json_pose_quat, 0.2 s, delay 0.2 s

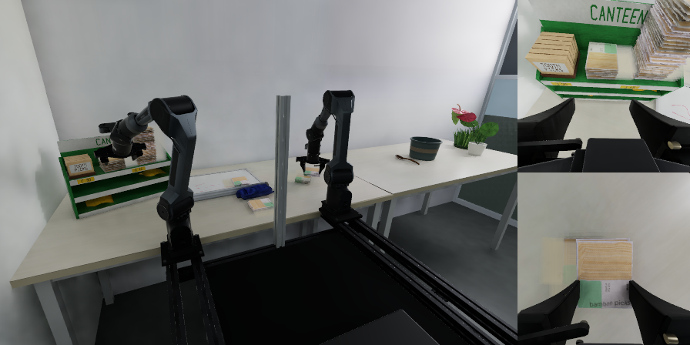R 309 -393 63, 25 -20 -95, -61 -79 1, 69. L 315 462 222, 71 24 -66, 32 -95 0, 87. Camera -714 328 519, 86 -36 -36, -38 -93 1
{"right": {"position": [0.309, -0.393, 0.063], "rotation": [0.055, 0.934, -0.320, 0.151], "gripper": 0.069}, "left": {"position": [0.315, 0.462, 0.222], "rotation": [0.066, -0.899, -0.147, -0.407], "gripper": 0.087}}

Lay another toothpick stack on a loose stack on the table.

{"right": {"position": [0.348, -0.365, 0.035], "rotation": [0.059, 0.929, -0.332, 0.154], "gripper": 0.061}, "left": {"position": [0.315, 0.462, 0.223], "gripper": 0.088}}
